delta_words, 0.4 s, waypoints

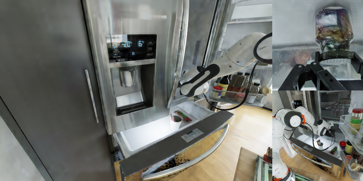R 315 413 904, -26 67 70, -94 0 -34, 59. Camera 499, -1 43 90, 100 2 0

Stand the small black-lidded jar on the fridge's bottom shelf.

R away 2 tipaway 0 close 40
